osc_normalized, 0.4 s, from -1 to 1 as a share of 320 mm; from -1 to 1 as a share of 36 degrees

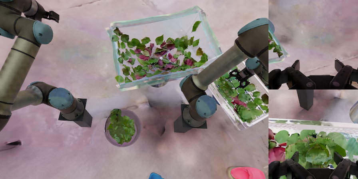R 291 -751 328, -17 30 -94, 84 55 2, 88. L 368 476 799, 48 2 -88, -1 100 1, 88. Camera -315 -11 1466, 41 1 -91, 5 -100 1

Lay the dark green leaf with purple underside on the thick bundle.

[0.085, -0.100, 0.227, -0.149, -0.065, 0.000, -1.00, 0.000, 0.000, 0.000, 0.000, 0.000, 0.000, -1.00]
